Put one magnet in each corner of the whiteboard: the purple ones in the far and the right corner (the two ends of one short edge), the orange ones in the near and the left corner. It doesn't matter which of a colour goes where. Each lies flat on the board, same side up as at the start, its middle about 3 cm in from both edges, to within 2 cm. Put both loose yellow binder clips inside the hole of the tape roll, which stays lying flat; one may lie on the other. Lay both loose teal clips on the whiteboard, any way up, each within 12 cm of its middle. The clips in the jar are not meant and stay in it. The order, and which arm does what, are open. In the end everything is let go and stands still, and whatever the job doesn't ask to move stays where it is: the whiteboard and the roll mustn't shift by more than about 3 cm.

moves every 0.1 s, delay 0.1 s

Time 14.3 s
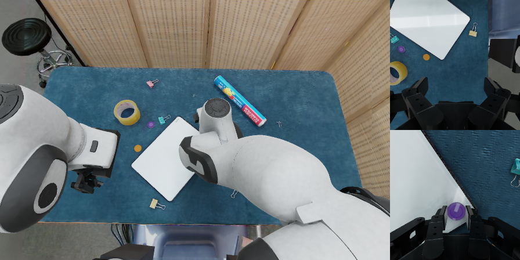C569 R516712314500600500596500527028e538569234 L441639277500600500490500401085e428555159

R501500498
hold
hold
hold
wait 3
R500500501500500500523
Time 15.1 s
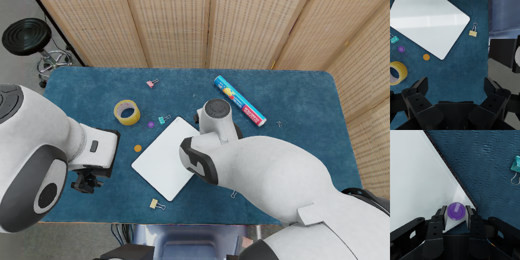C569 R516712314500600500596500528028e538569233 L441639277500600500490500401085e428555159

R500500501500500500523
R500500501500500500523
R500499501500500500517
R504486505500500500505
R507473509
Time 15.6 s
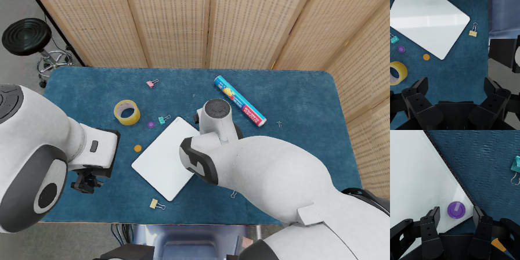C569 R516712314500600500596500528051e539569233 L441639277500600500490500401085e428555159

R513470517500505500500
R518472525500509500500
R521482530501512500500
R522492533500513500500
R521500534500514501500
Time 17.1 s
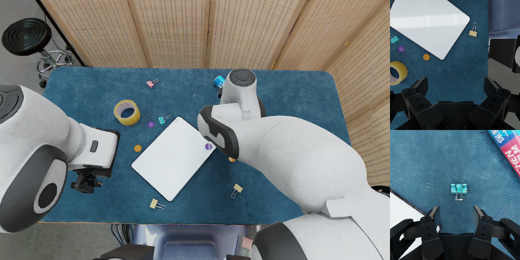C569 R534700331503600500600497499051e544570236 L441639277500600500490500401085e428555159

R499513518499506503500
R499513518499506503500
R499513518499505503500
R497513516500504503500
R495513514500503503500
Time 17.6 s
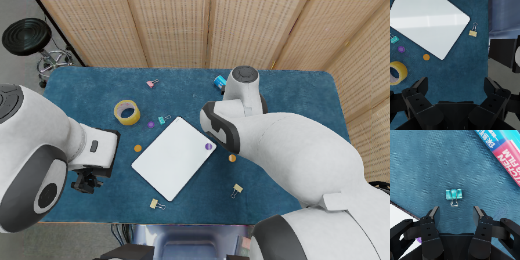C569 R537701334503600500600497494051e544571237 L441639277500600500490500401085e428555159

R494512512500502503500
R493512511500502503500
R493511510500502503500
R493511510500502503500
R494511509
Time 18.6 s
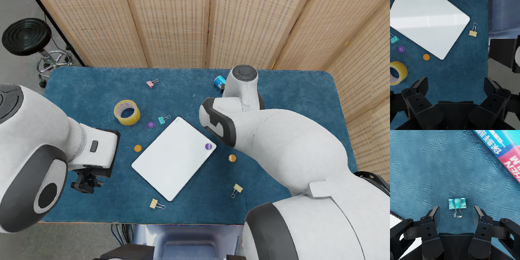C569 R535705338500600500600500491051e543575241 L441639277500600500490500401085e428555159

R500496498
R501496497
R501497497
R501497497
R501497497
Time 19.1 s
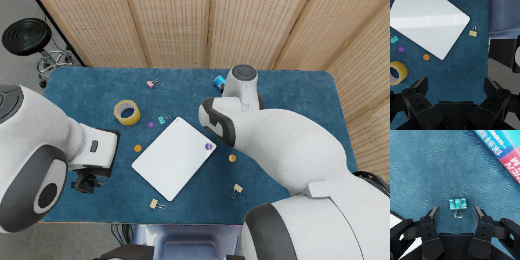C569 R535705338501600500600499491051e543575241 L441639277500600500490500401085e428555159

R500497497
R500497497
R500498496
R500499496
R500500496
R500500496
R500500497
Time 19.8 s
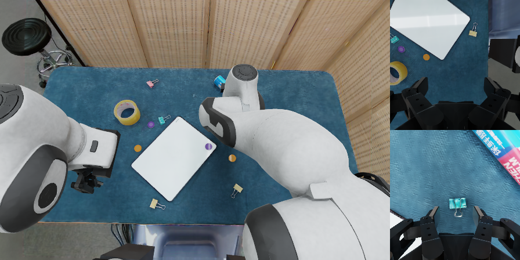C569 R535704338500600500600500491051e543575240 L441639277500600500490500401085e428555159

hold
hold
hold
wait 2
R501506504500494500500
R502512506500488500500
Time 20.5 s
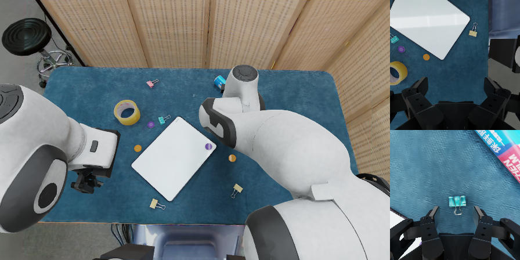C569 R535704337500600500600500492051e543574240 L441639277500600500490500401085e428555159

R502517506500489500500
R502521506500493500500
R502524506500497500500
R501524507
R500523508
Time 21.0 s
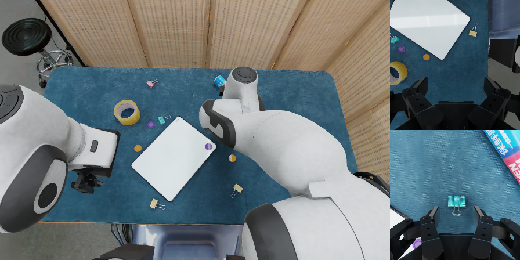C569 R536707336501600499600499501051e543575241 L441639277500600500490500401085e428555159

R500521509
R499520509
R499518510
R499516510
R498513510
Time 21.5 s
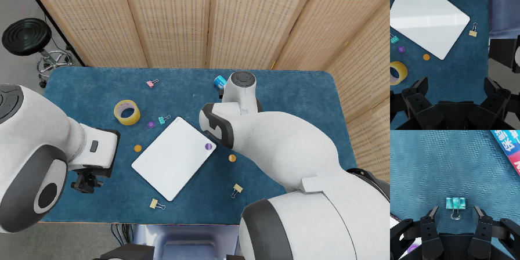C569 R536711336501600499600499501051e542577242 L441639277500600500490500401085e428555159

R498511511
R498510511
R498510511
R499509510
R500508509
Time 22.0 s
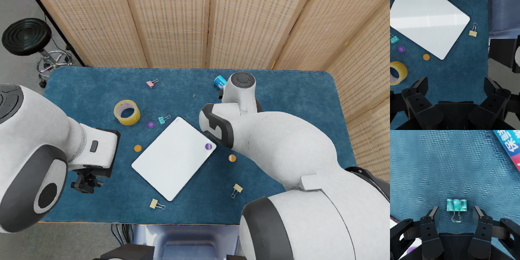C569 R536712336501600500600499501051e543578243 L441639277500600500490500401085e428555159

R500505506
R500502504
hold
R500497499
R500497498
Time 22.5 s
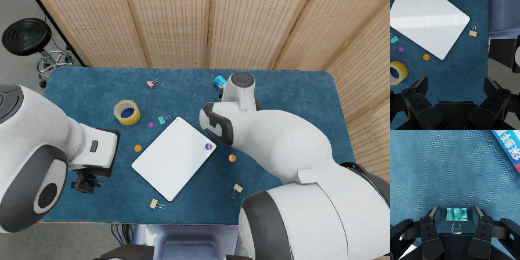C569 R535714339500600500600500501051e543581245 L441639277500600500490500401085e428555159

R501497497
R501497497
R501497497
R501497497
R501497497
R501497497
R501497497
R501497497
R501498497
R501498496
R501499496
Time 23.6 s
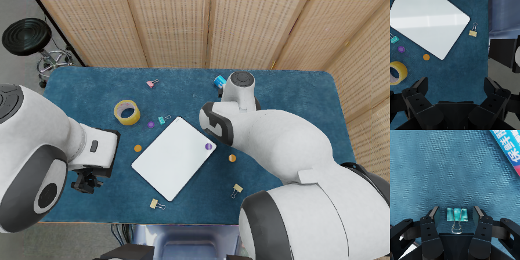C569 R535714339500600500600500502051e543581245 L441639277500600500490500401085e428555159

R501500496
R501500497
hold
hold
hold
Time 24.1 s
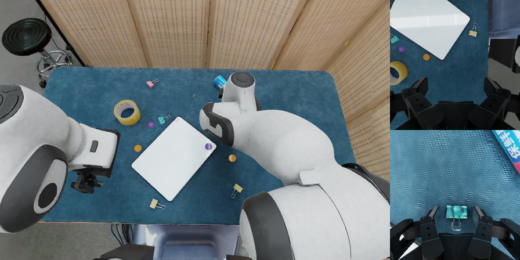C569 R536714338500600500600500502051e543580245 L441639277500600500490500401085e428555159

hold
hold
R500500501500500500460
R500500501500500500460
R500499501500500500460
R500499501500500500464
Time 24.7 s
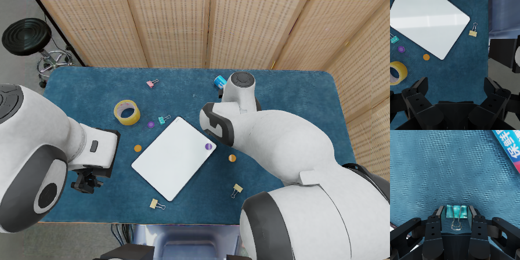C569 R536713338500600500600500502032e543580245 L441639277500600500490500401085e428555159

R500500500500500500471
R500500500500500500471
R496486497500500500471
R491473493
R483470487
R477471481
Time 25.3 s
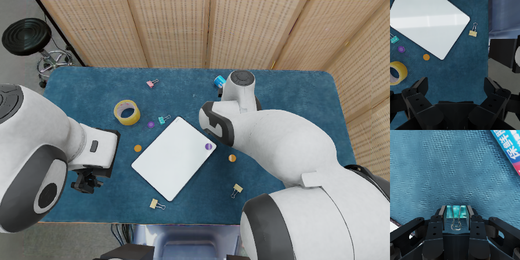C569 R534710338500600500600500502029e543578243 L441639277500600500490500401085e428555159

R474478476
R473486473
R473491473
R474494474
R473496476
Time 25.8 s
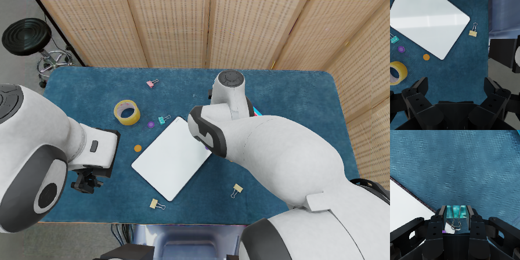C569 R524703330500600499600500502029e540572237 L441639277500600500490500401085e428555159

R473496477
R472497478
R472497478
R471499479
R471500479
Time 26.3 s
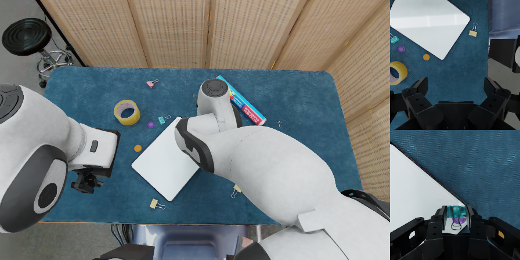C569 R513702321501600498600499502029e537569232 L441639277500600500490500401085e428555159

R470501479
R470503479
R472506480
R475507482
R480507487
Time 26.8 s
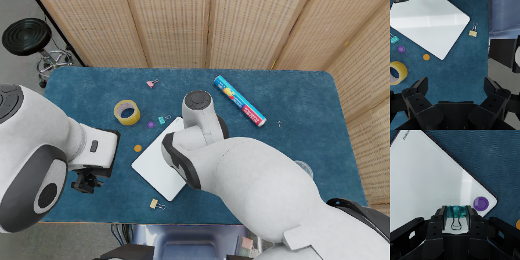C569 R503704313501600498600499502029e533567229 L441639277500600500490500401085e428555159

R486509492
R490511496
R493512499
R494513501
R493514502
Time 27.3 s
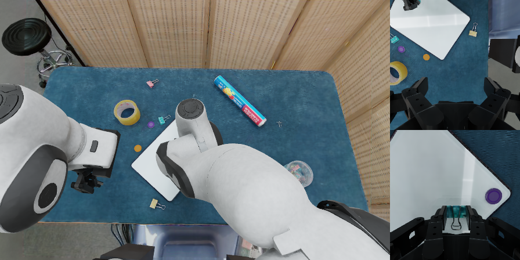C569 R499706309501600498600499502029e531567228 L441639277500600500490500401085e428555159

R492516503
R492515504
R492515505
R493515505
R494513506
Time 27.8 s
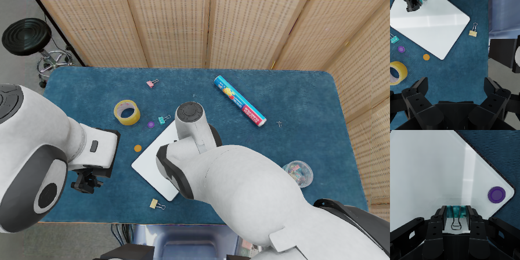C569 R498708308501600498600499502029e531568229 L441639277500600500490500401085e428555159

R494512506
R494510506
R494509506
R494509506
R494509506
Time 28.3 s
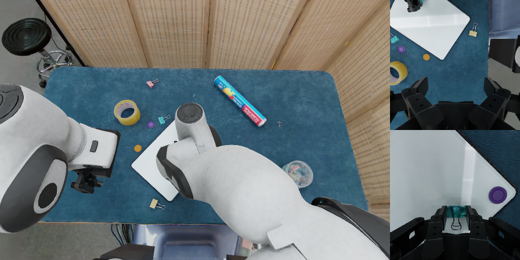C569 R498709308501600499600499502029e530568229 L441639277500600500490500401085e428555159

R494508506
R496506505
R497503505
R498500505
R499499505
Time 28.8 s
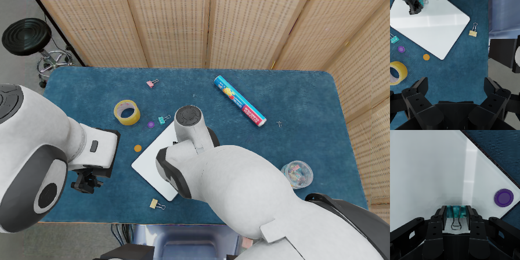C569 R497712308501600500600499502029e530570230 L441639277500600500490500401085e428555159

R500498503
hold
hold
R501500498
R500500498
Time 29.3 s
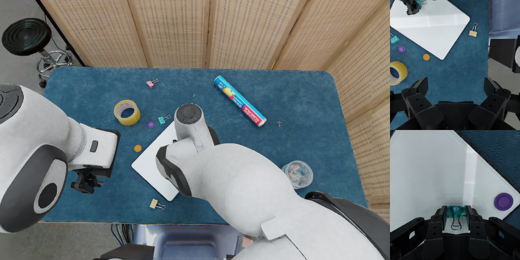C569 R497711310500600501600500502029e530570231 L441639277500600500490500401085e428555159

R500500498
R500500498
hold
hold
hold
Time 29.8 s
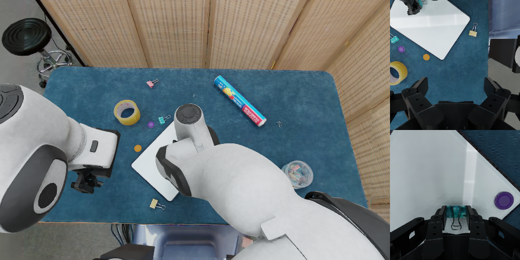C569 R497712309500600500600500502029e530570231 L441639277500600500490500401085e428555159

hold
R500499500500500500521 L503510497500501500470
R500499500500500500521 L507521494500503500470
R500498500500500500521 L510530491500504500471
R500498500500500500515 L514537489501505500485
R503483500 L514536490501505500500
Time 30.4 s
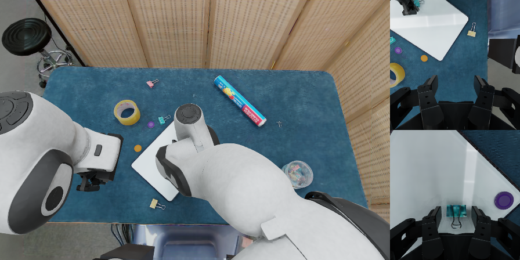C569 R497712309500600500600500502048e530570231 L442644275499600499488499401055e428555159

R506469499 L514532491501505499500
R509456499 L513528492501504499500
R518448498 L512525493501504498500
R528446496 L513525494501504498500
R535449494 L513526494501504498500
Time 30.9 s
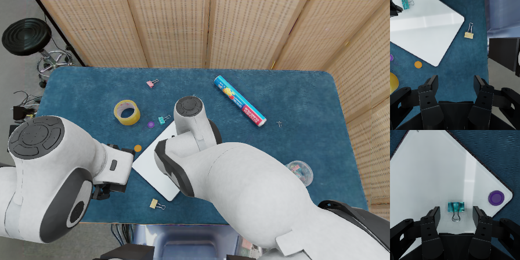C569 R497702311500600499600500501050e533566227 L445654272498600499484499401055e427555159

R541454490 L514526494501504498500
R542457487 L514527494500504498500
R541459486 L514527494500504498500
R540459485 L514528494500505498500
R540458486 L514529495500505498500
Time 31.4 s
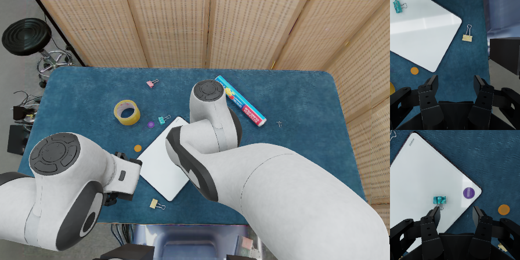C569 R509687312500600499600500500050e540559219 L447662269498600500480500402055e426555160

R539458486 L515530495499505498500
R539458486 L515530495499504498500
R539459486 L515530495499504498500
R538460486 L514530495499504499500
R538461486 L514530494499505499500
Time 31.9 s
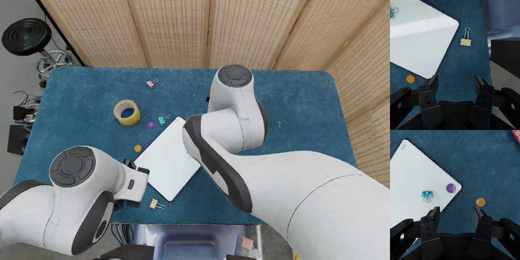C569 R522672311500600499600500500050e547553210 L450671266499600501477501403055e426553163

R538461486 L514530494499505499500
R537461486 L514529494499504498500
R537461486 L514530493499504498500
R537461486 L514531493499504498500
R533464488 L514530493499504498500
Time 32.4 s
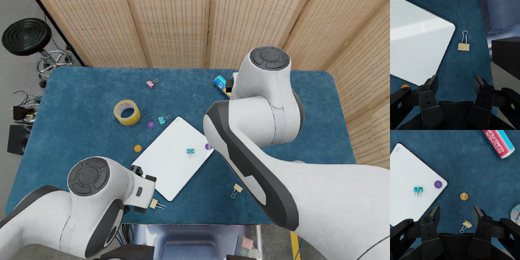C569 R534658310500600499600500500050e552550202 L453679264499600501473501404055e427551169

R533469489 L515533492499505499500
R532474491 L516536491498505499500
R535482492 L517539490498506499500
R537487493 L517542489498506499500
R539493493 L515544488499506499500e564499540
